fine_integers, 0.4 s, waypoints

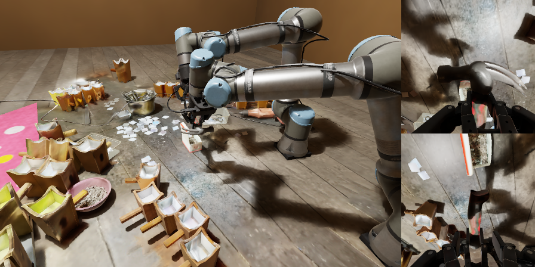R 524 -337 289, -2 44 -90, -100 -5 0, 56. L 519 -271 232, 1 -26 -96, 100 5 0, 28. Camera 686 498 681, -20 -82 -53, -97 23 0
52353,-33719,28861,-20286,19213,4664,5593,51947,-27134,23189,20231,21288,-2723,2818

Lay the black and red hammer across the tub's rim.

52328,-32858,27035,-20288,19197,4684,5641,51950,-27114,23204,20216,21309,-2715,2
